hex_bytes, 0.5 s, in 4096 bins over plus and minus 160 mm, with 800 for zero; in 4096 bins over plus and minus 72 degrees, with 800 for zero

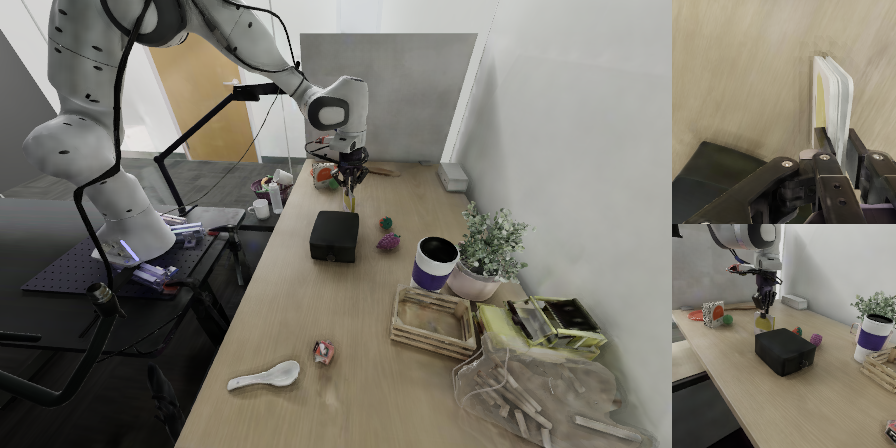R 45 442 743, -1 100 -1, 96 1 29, 14. Camera 539, 0 62 78, 100 0 0

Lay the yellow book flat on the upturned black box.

7A57AA4627C68217D0FFB
